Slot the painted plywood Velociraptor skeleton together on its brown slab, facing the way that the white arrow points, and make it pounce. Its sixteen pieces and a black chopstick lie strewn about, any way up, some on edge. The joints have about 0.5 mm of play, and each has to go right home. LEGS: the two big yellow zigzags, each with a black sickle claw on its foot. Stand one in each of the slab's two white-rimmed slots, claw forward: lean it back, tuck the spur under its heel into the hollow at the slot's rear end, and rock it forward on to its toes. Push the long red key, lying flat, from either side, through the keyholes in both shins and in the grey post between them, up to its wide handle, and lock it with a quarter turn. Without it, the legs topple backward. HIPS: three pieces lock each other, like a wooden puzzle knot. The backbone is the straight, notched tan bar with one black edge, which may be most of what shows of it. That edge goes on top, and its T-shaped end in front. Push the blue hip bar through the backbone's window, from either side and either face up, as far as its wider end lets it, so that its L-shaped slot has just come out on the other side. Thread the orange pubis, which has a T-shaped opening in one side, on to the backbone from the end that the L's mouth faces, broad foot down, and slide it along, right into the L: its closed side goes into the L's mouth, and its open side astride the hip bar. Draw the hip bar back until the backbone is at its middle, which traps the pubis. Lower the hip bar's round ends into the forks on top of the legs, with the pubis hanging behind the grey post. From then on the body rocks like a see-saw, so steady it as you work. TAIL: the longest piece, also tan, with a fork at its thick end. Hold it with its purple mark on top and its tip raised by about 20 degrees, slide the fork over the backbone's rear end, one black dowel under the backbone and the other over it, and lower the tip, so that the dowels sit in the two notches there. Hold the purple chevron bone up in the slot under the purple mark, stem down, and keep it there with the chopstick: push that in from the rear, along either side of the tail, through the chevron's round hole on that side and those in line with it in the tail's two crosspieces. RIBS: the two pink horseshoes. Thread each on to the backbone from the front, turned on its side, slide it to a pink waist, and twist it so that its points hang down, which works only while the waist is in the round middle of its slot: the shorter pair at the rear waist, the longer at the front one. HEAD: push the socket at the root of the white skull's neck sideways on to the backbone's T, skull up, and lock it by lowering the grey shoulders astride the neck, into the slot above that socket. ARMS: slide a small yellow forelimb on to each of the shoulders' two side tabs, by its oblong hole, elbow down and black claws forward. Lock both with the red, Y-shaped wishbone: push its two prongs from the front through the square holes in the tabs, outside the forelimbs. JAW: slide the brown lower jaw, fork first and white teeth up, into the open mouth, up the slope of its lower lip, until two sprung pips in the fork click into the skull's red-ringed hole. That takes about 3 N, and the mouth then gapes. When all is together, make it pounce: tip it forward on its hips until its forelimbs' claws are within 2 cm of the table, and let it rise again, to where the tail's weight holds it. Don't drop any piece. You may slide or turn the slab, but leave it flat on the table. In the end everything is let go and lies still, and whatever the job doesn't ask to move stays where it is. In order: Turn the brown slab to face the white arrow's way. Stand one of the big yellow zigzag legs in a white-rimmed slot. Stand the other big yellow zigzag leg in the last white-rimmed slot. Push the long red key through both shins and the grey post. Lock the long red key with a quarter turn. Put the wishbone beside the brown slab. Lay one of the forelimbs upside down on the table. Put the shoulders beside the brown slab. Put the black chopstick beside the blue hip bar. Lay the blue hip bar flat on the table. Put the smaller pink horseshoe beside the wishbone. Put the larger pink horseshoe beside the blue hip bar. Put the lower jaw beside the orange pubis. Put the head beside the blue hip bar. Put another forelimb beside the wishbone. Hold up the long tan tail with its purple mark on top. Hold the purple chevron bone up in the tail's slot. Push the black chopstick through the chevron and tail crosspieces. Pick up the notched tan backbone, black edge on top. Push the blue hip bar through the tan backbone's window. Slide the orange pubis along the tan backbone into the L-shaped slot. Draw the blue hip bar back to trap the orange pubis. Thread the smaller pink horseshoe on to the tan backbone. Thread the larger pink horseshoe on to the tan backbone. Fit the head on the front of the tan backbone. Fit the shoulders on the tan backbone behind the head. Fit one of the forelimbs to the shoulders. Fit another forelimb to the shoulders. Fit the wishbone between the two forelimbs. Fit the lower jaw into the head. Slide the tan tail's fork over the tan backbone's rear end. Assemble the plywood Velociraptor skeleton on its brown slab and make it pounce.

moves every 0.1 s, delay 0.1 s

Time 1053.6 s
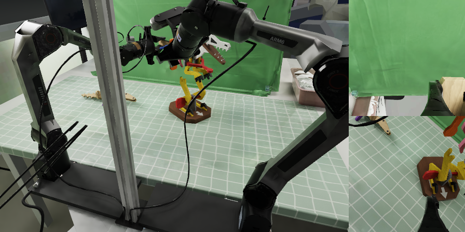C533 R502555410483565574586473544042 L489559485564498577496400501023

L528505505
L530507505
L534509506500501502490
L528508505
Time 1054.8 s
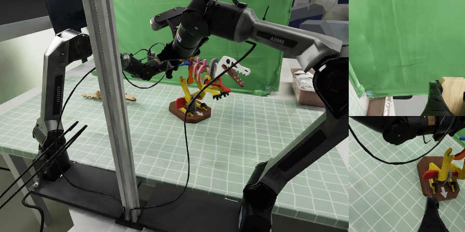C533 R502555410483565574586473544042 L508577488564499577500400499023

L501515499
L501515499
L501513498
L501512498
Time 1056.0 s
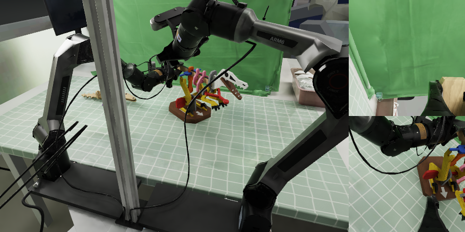C533 R502555410483565574586473544042 L507586488564498577501400497023

L501503498
L501502498
hold
hold
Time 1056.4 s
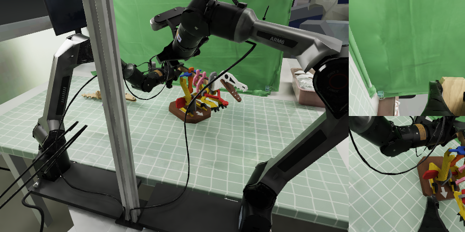C533 R502555410483565574586473544042 L508587488565498576502400496023

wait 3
L499503501
L498506502
L498506501
L499507501
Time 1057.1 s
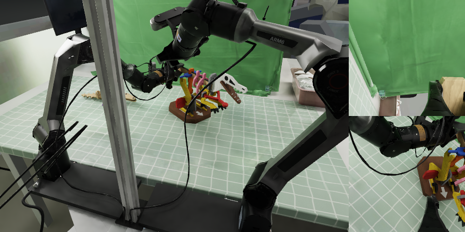C533 R502555410483565574586473544042 L508588487565498576503400495023

L499507501
L499507501
L499508501
L499508501
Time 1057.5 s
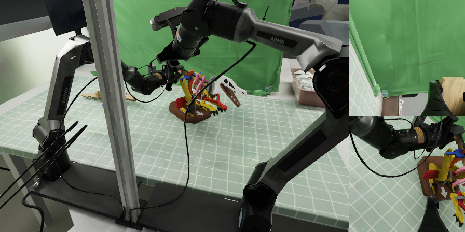C533 R502555410483565574586473544042 L508590487565498576503400495023

L499509501
L499508501
L499506501
L499503501
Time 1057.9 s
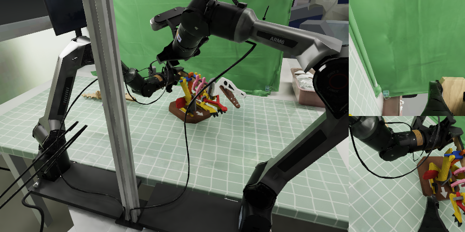C533 R502555410483565574586473544042 L508592487565498576503400495023

hold
hold
L499503501
L499504501
L499504501
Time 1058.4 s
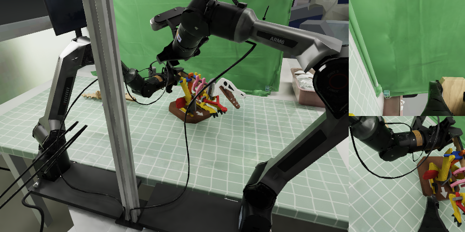C533 R502555410483565574586473544042 L508592487565498576503400495023

L499502501
L499502501
L499502501
L499502501
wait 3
R511511503494500498489
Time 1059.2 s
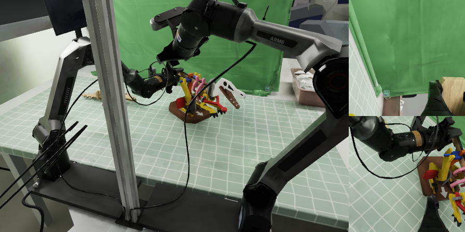C533 R502555410483565574586473544042 L508593488565498576502400495023

R522521506489499496489
R526526507487498495494
R528527506486496498500
R529526507486495500500
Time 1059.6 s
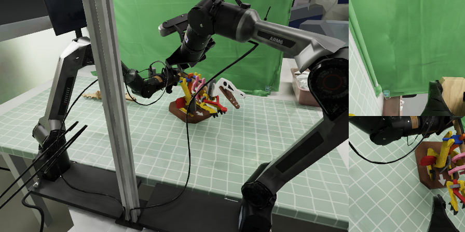C533 R509561412486574566585474546031 L508593488565498576502400495023

R520517505490495502500
R518511506493494506500
R521509509494494508500
R526505513498494511500
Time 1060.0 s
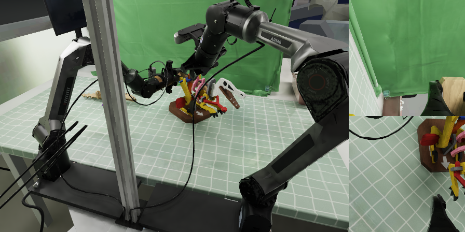C533 R519568414483582555583482552031 L508593488565498576502400495023

R527499516501493513500
R529494520507495514500
R531489522511496514500
R521490517509498510500
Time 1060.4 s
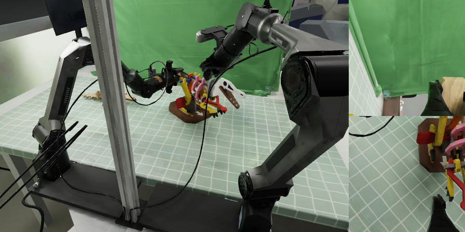C533 R529570418470579553582493557031 L508593488565498576502400495023

R522494518509498508500
R526499518509499507500
R528502517509499506500
R523506514506499506500
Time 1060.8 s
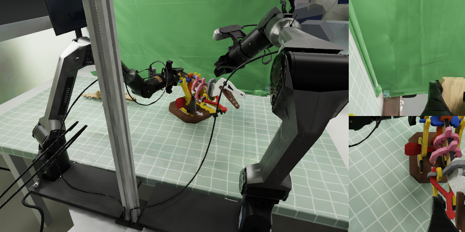C533 R538569423462572559582495558031 L508593488565498576502400495023

R518508510504499505500
R514509507502499504500
R511509505501499503500
R508507504501499503500
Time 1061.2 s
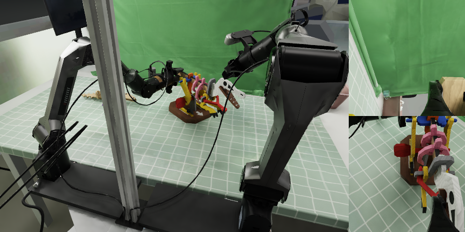C533 R545573427459568561581497558031 L508593488565498576502400495023

R507505503501499503500
R505504503501499503500
R505503503501499503500
R505503503501499503500
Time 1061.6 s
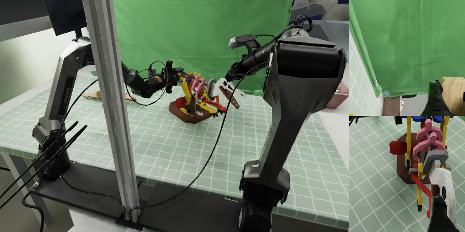C533 R547575428458567561581497558031 L508593488565498576502400495023

R505503502
R503501502
hold
R499498501
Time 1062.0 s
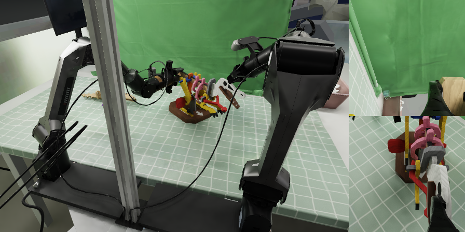C533 R549577428457567561581498559031 L508593488565498576502400495023

R499497500
R499497500
R499498500
hold
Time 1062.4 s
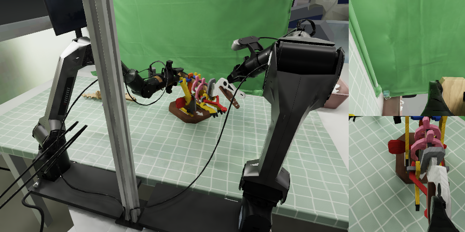C533 R549577428456566561581499559031 L508593488565498576502400495023

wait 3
R499501502
R497503504
R496505505
R495506506
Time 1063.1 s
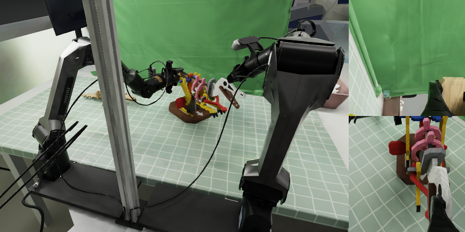C533 R549577428456566561581500559031 L508593488565498576502400495023

R495506508500500500500
R495506509
R496506508
R496506508
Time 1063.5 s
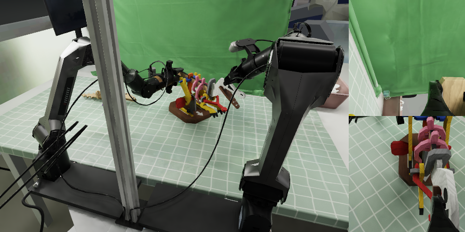C533 R547579430455566560580501560031 L508593488565498576502400495023

R496506508
R496506508
R498505507
R498505507
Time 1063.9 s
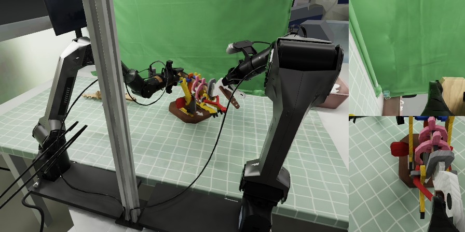C533 R545581431455566560580501560031 L508593488565498576502400495023

R497506508
R496506509
R497505508
R498503505
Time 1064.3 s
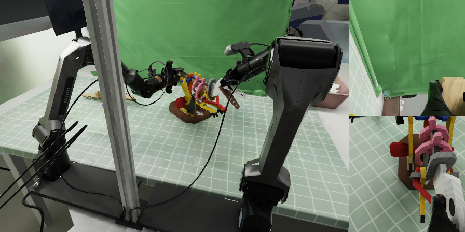C533 R544582433455566560580501560031 L508593488565498576502400495023

R499502504
R500501503
R500501503
R500501503
R500500503
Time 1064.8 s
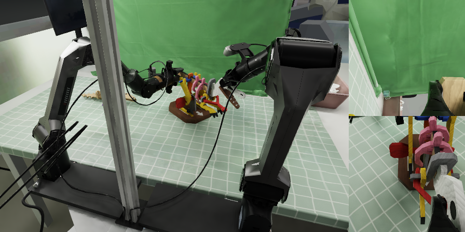C533 R544583434455566560580501560031 L508593488565498576502400495023

R500500502
hold
hold
hold
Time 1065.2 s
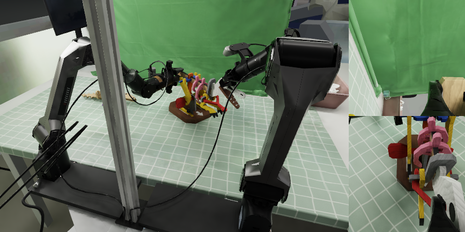C533 R544583434455566560580500559031 L508593488565498576502400495023

hold
R500500501
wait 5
R501499501500501500495
R501499501500501500495
R501499501500500500495
R500499501500500500495
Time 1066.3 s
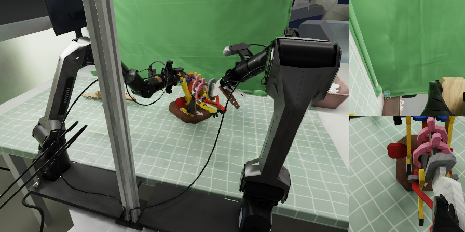C533 R544583434456566561581500559026 L508593488565498576502400495023

R500499500501500500495
R500500499500500500495
R500500500500500500495
R500500499500500500495
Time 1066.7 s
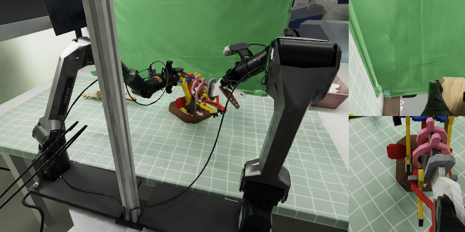C533 R544583435456566561581500559020 L508593488565498576502400495023

R500500500500500500495
R500500500500500500495
R500500500500500500495
R500500500500500500495
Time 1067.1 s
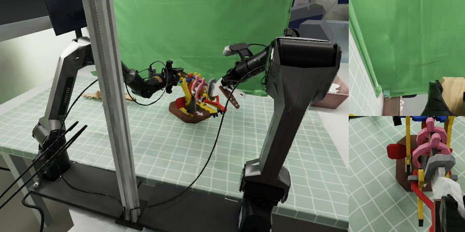C533 R544583435456566561581500559012 L508593488565498576502400495023

R500500500500500500495
R500500499500500500495
R500500499500500500495
R500500500500500500495
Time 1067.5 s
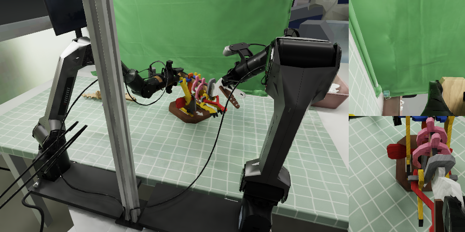C533 R544583435456566561581500559008 L508593488565498576502400495023

R499500500500500500508
hold
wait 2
L500500500500500500516
L500500500500500500516
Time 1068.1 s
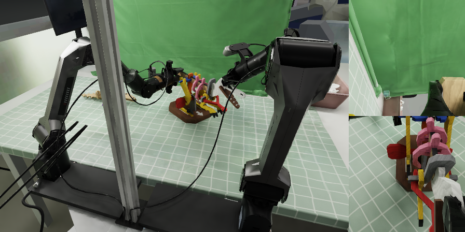C533 R544583435456566561581500559008 L508593488565498576502400495024

L501500499500500500513
hold
hold
hold
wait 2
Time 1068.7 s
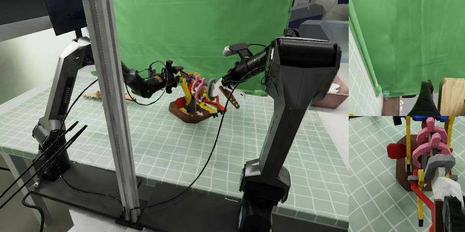C533 R544583435456566561581500559008 L507593488565498576502400496037

hold
hold
hold
L493500490
L486500479500501500500
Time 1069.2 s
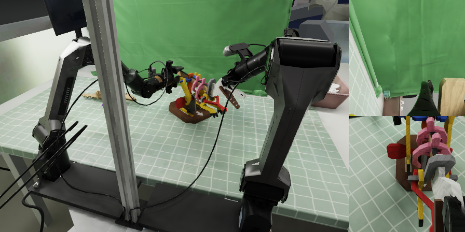C533 R544583435456566561581500559008 L507593488565498576502400496037

L480498473502501501506
L479497472502501501506
L482497486506499508500
L486494499509498514500
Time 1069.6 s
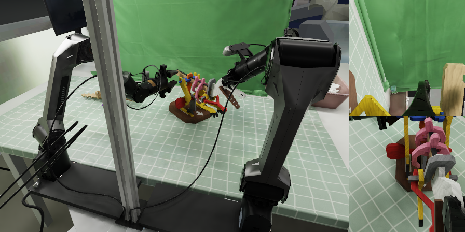C533 R544583435456566561581500559008 L500596480565501576506400497043

L487493509511498518500
L486496513511498521500
L484498514510498522500
L485498514510498522500
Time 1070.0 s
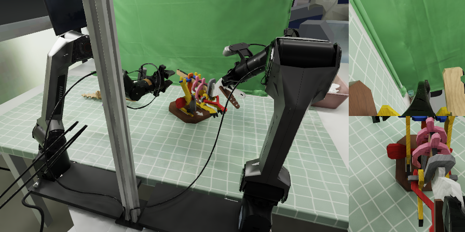C533 R544583435456566561581500559008 L496596482563506578526404487043

L486496513511499522500
L486495513511500522500
L485495513510500522500
L485495513510501522500
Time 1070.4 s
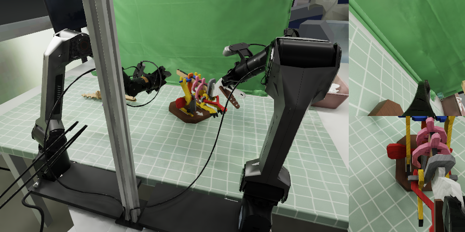C533 R544583435456566561581500559008 L491598486559514579549416478043

L484494512510501523500
L484494511510502523500
L483494511509502523500
L483494511509502523500
